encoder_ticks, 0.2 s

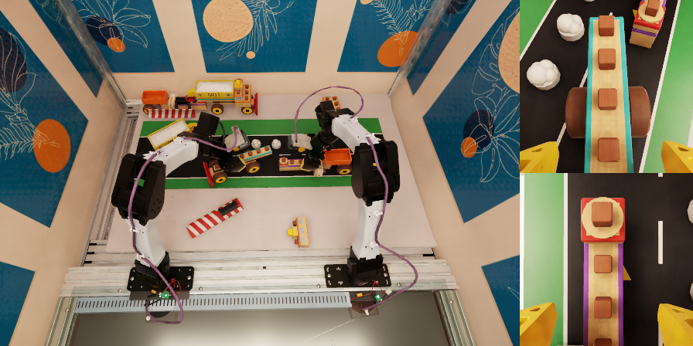R joints 10 120 95 -59 -27 -79, 403 -163 63, 0 46 -89, 100 0 0, 66. L joints -20 110 76 -24 33 41, 399 63 86, 22 -67 -71, -95 -32 1, 65. Camera -166 -1 943, 50 -1 -87, -1 -100 0
2158,3415,3127,1375,1743,1144,66,1816,3303,2908,1780,2426,2519,65

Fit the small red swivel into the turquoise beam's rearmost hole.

2162,3424,3103,1404,1743,1150,66,1806,3317,2906,1808,2418,2503,65
